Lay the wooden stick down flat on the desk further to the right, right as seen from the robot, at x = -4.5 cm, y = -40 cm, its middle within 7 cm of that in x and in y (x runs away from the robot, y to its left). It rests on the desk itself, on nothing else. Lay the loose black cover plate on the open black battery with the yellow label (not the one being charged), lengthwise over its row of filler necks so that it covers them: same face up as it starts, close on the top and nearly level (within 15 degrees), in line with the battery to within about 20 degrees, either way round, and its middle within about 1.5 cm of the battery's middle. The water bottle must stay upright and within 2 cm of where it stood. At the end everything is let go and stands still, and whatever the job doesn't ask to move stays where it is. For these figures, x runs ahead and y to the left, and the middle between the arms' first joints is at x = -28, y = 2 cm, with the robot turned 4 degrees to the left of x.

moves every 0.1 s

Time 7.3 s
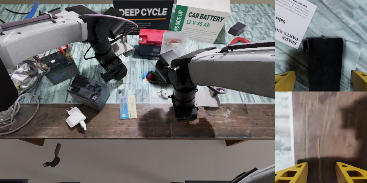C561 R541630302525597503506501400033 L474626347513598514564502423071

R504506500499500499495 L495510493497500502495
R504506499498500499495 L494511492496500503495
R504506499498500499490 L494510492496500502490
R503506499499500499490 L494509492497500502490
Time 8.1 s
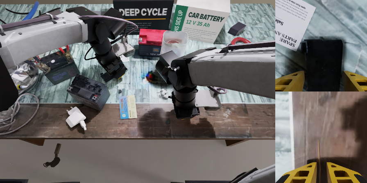C561 R541630301526597503506501400009 L475627346514598513564501423045

R502505500499500500494 L494507494497500503490
R502505500499500500495 L494507494498500503490
R503503500 L495507495498500502490
R502503500 L494507494498500503495
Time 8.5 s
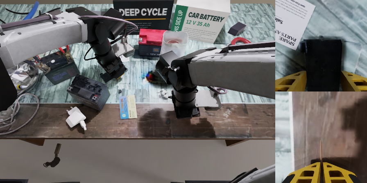C561 R541630301526596503506501400002 L474627346514598513563501423041

R502503500 L496507496498500502495
R502503500 L496507496498500502495
R502500500 L496504496498500502505
R502498500499501500505 L496502497
R501494501 L497498497
R501490502 L497494497
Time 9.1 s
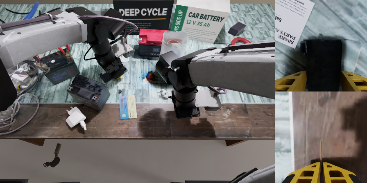C561 R542630301526596503506501400002 L474627345513598512563501423041

R500482503 L498486499
R499475506 L501479503
R496468511503500503500 L505471508503500499500
R495463513504500503500 L509464513505500497500
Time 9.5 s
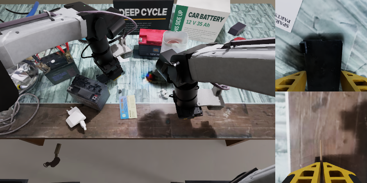C561 R542627299529596498506496400002 L472625342509599506563499423041

R495469513505500504500 L509469514506500496500
R495477512506500504500 L508479513506500496500
R497484509505500503500 L506488510505500497500
R497485507504500503500 L505488509504500498500
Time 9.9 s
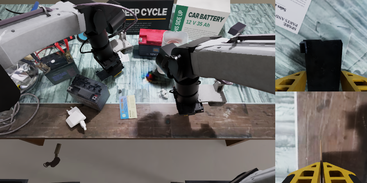C561 R542622301528596499506497400002 L472620343510599508563500423041

R497485507504500503500 L505488509504500498500
R497485508504500503500 L506488509504500497500
R497487507504500503500 L504490507504500498500
R498492504 L502494505
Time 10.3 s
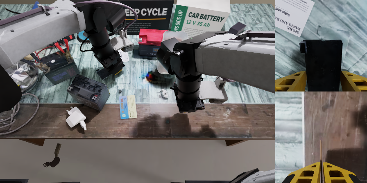C561 R541619302527596502506501400002 L473619344511599509563500422041

R499497501 L502494504
L502495503
L501497502
L501497502
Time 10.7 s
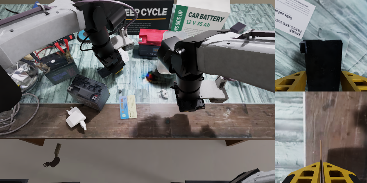C561 R541619303525597503506501400002 L474618345512599510563500422041

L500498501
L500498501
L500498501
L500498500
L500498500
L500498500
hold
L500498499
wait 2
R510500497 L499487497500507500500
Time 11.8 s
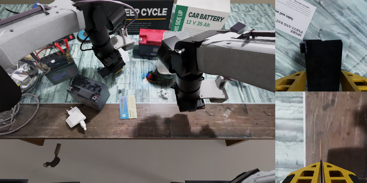C561 R541619303525597503506501400002 L474618345512599511563501422041

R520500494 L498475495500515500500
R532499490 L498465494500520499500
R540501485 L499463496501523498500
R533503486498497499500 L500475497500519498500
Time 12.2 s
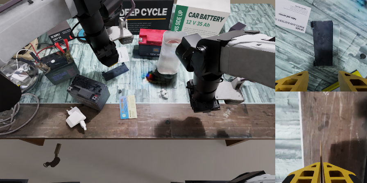C561 R551617301524597502503502400002 L472604344513599511548503413036

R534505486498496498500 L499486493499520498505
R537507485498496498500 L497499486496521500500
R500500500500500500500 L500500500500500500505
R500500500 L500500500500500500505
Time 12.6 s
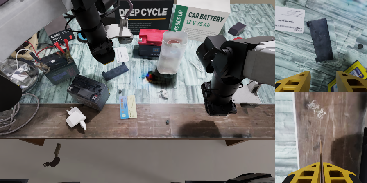C561 R558616299524597503503502400002 L472602343514599509536504407030

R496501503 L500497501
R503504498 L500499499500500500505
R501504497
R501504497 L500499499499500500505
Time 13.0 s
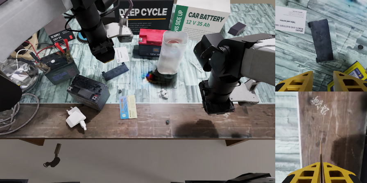C561 R558616300524597503504502400002 L472602343514599510537504407023

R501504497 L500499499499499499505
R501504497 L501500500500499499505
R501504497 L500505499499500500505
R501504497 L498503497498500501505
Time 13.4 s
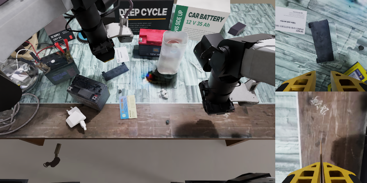C561 R558616300524597503504502400002 L472602343514599510537504407016

R501504497 L499498498499500500505
R501503498 L500497499500500500505
L501497501501500499505
L501498501500500499505
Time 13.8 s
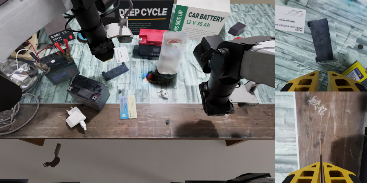C561 R558617299524597502504502400002 L472602343513599509537504407009

L501498500500500500505
L501499501500500499505
L501505500499500500505
L500508499498500501505
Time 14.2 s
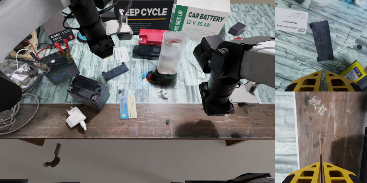C561 R558617299524597502504502400002 L472600343515598511537505407001

L499508499498500501505
L500508499499500501505
L500508499
L499504498
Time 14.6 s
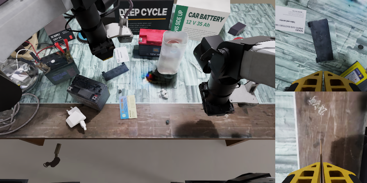C561 R558617299524597502504502400002 L472602343514599510537504407000

L500498500
L500498500
L500497500
L500496500
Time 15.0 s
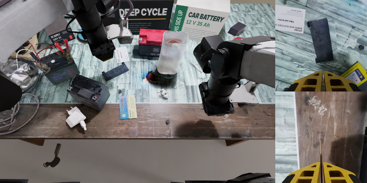C561 R558617299524597502504502400002 L472603343513599509537503407000

L500494500
L500493501
L501493500
R514503495 L501501501501498499514
R528506490 L502509502500496499514
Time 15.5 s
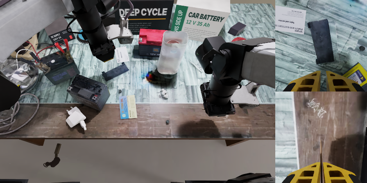C561 R561618298524597502501501400002 L472604344514599510538504407009

R525503491 L501509500499496499509
R526500492500495499500 L500513499498495500516
R530502492500494499500 L500513499498495500516
R537504487499494499500 L501513499499494499508
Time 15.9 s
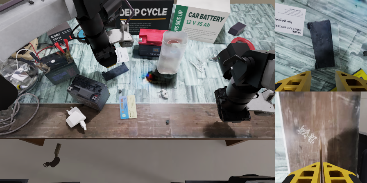C561 R569620295524597501498501400002 L473608344513599509541503409029

R525501491499493499500 L501507499499496499500
R524501492499492500500 L500509498498495500515
R525503493499492500500 L501510499499495499515
R522503492499493500500 L501512499499495499507
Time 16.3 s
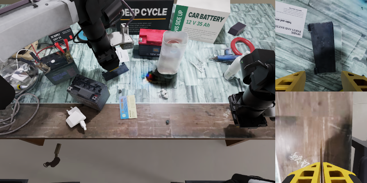C561 R581623292525597500499500400002 L473613344514599510545503411044

R517505493499492500500 L500513498498495500509
R515505496500493500500 L501511499498496500509
R512504497500494500500 L501509499499496499505
R507506498500495500500 L501512498499496500508
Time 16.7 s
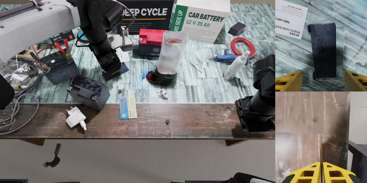C561 R586625290525597500501500400002 L473616345514599510549502413054

R503508499500495501500 L500513497498497500508
R501509499499496501500 L501508498498497500500
R500509499499496501500 L501507498499497500505
R499510499499497501500 L501509498499497500505
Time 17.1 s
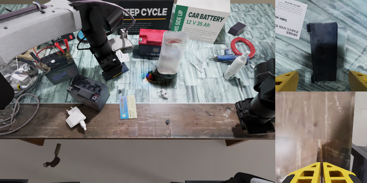C561 R587628290526597502503501400002 L473618345513599510551502414063

R498508499498497501500 L501509498
R498508499498498502500 L500508498
R498508500499498501500 L501508498499498500500
R498506500 L500507498
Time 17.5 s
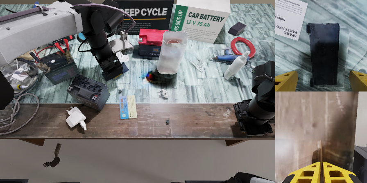C561 R587630290526597502503501400002 L473620345513599510552501415064

R498504499499497501500 L500505497
R498503499498498502500 L501504498
R497503499498497502500 L501504498
R497503499499498502500 L501504498
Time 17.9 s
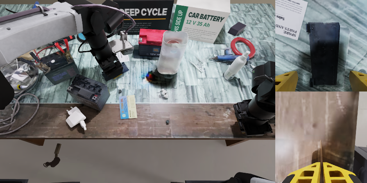C561 R587630290526597502503501400002 L473620345513599510553501415064

R497503499499498502500 L501504498
R497503499 L501503498
R498503499 L501503498
R498503499 L501502499
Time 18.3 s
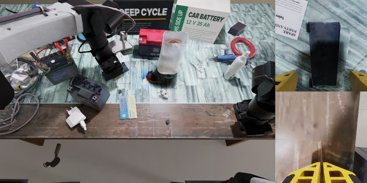C561 R588630290526597502504501400002 L473621345513599510554501416064

R497503499 L501502499
R497503499
R497503499
R497503499
R497503499
R497503499 L503508500
R497503499 L506514501
R497503499 L505519501
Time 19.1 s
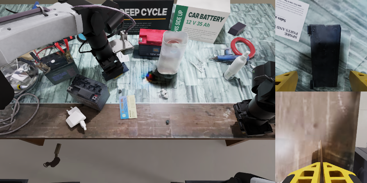C561 R588630290526596502505501400002 L473621345514598511554502416064

R497503499 L503524499498501501500
R497503499 L501528496497501502500
R497503499 L499530493496501503500
R497503499 L499528493496501503500
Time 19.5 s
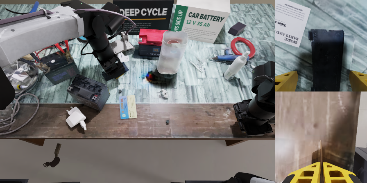C561 R588630290526596502505501400002 L474623346515598512554502416064

R497503499 L499526493496501502500
R497503499499500502540 L499522494496501502495
R497503499499500502540 L499520493496501502495
R497503498499500502523 L499517494497501502490
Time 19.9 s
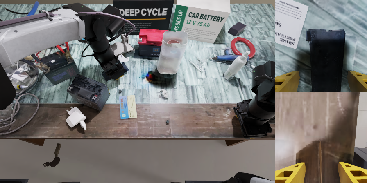C561 R588630290527596502505500400041 L474625346515598512554502416058

R497503499 L499517494497501502490
R497503499 L499516495497501502490
R497503499 L500515495497501502490
R497503499 L500514496497501502490
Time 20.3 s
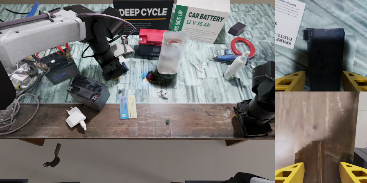C561 R588630290527596502505500400043 L474626345515598511554501416043

R497503499 L499513497498501502490
R497503499 L498512498499501502490
R497503499 L498512497498500503490
R497503499 L497512496498500503490
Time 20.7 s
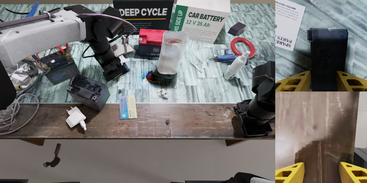C561 R588630290527596502505500400043 L474626346516598511554501416029

R497503499 L497512496498500503490
R497503499 L497512496498501503490
R497503499 L497512495497501503490
R497503499 L498512495497501503490
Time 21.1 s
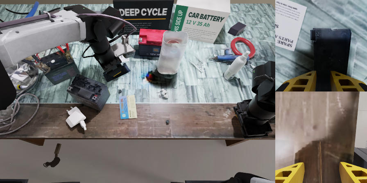C561 R588630290527596502505500400043 L474626346516598512554501416014

R497503499 L498512495497500503492
R497503499 L498512495497500502494
R497503499 L498512495497500502495
R497503499 L497512495497501503500
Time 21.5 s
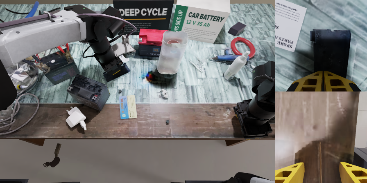C561 R588630290527596502505500400043 L475626346516598512554502416000

R497503499 L497512495497501503500
R497503499 L497512495497500503500
R497503499 L498511496498500502500
R497500499 L497509496498500502500
R497497499 L497508495497501503500
R497493499 L497505495497501503500
R497488501 L498502497498500502500
R497480502 L498498497
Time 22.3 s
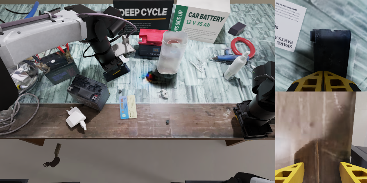C561 R587629288524597499505498400043 L475626346515598511554501416000

R499472505 L499493497
R503462511505499498500 L499489498
R506457517508500496500 L501485501
R507459517508500496500 L502482503
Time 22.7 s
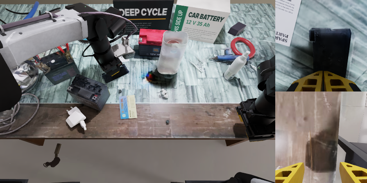C561 R586623287522597496505494400043 L473626344512599507554499416000

R506465514507500496500 L503480505
R505461512507500496500 L505473506503501498500
R505456512507500496500 L506466507504501497500
R506462514508500496500 L507467509505500496500
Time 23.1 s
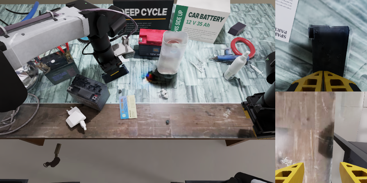C561 R586615287522597496505494400043 L473624344510599504554498416000

R506473514508500496500 L507471509506500496500
R505481509506500497500 L505477507505500497500
R504483507506500497500 L504480506504500497500
R504483508506500497500 L504480506504500497500
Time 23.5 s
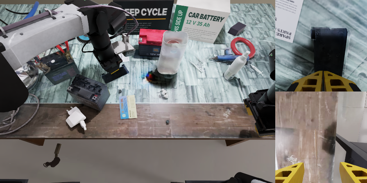C561 R586613288522597497505496400043 L474622344511599505554498416000

R504483508506500497500 L505479506505500497500
R504485507505500497500 L504481505505500497500
R503491504503500498500 L502485503503500498500
R502496501 L501486502503500498500
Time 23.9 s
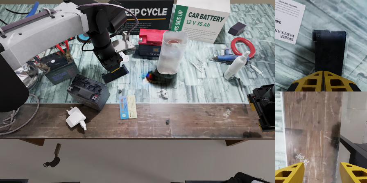C561 R587610290524597502505501400043 L474621345512599506554499416000

L501486502503500498500
L500487502
L500488502
L500492501
